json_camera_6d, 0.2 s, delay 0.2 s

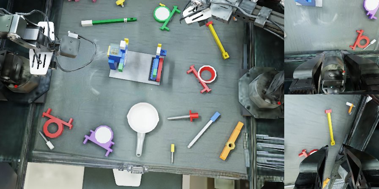R 241 -267 917, 37 0 93, 87 -35 -34, 30. L -265 -105 813, 12 23 96, -7 97 -23, 32. Camera 1031, 0 -23 -97
{"right": {"position": [0.241, -0.267, 0.917], "rotation": [-0.325, -0.937, 0.125, 0.872, -0.348, -0.344], "gripper": 0.030}, "left": {"position": [-0.265, -0.105, 0.813], "rotation": [0.990, 0.036, -0.134, -0.066, 0.972, -0.226], "gripper": 0.032}}

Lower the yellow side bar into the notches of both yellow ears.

{"right": {"position": [0.313, -0.261, 0.985], "rotation": [-0.386, -0.899, 0.207, 0.923, -0.376, 0.087], "gripper": 0.030}, "left": {"position": [-0.265, -0.105, 0.813], "rotation": [0.990, 0.034, -0.136, -0.064, 0.972, -0.227], "gripper": 0.032}}
